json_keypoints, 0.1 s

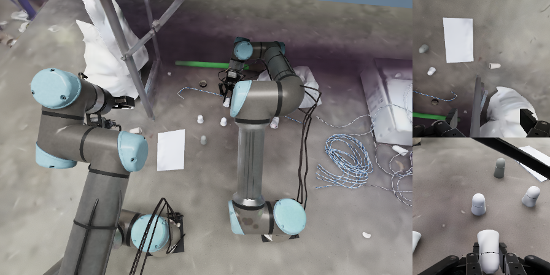R 630 -130 47, -58 29 -76, 44 90 0, 29. L 374 304 428, 50 1 -87, 1 100 1, 88. Camera -86 40 1007, 47 -3 -88, -11 -99 -2
{"right": {"points": [700.1, -164.4, 138.3, 619.6, -152.0, 46.8, 640.9, -108.1, 47.0]}, "left": {"points": [313.8, 303.2, 531.6, 374.3, 357.7, 428.4, 373.4, 250.2, 427.1]}}

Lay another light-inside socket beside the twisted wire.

{"right": {"points": [699.0, -163.5, 128.5, 624.9, -138.3, 37.0, 633.6, -120.3, 37.1]}}
